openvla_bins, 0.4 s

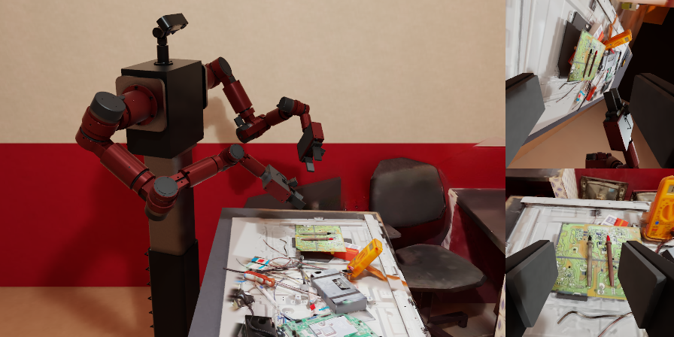R 156 110 1775, 77 59 24, 3 34 -94, 44. L 235 -20 2013, 8 80 -60, 31 -59 -75, 60. Camera 911, 0 -94 -34

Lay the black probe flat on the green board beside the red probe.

done
